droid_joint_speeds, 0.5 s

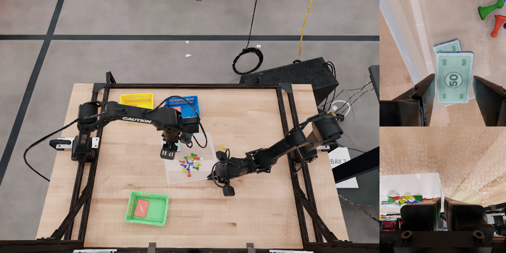R joints 16 102 31 31 5 8, -96 -73 32, -12 77 -63, -99 -13 2, 2. L joints 7 116 86 -60 0 17, 43 86 63, 0 1 -100, -99 17 1, 33. Camera -315 5 1036, 41 1 -91, 1 -100 -1

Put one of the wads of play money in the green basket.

[0.00, 0.00, 0.00, 0.00, 0.00, 0.00, 1.00, -0.24, -0.02, 0.01, -0.02, 0.00, 0.22, 0.67]
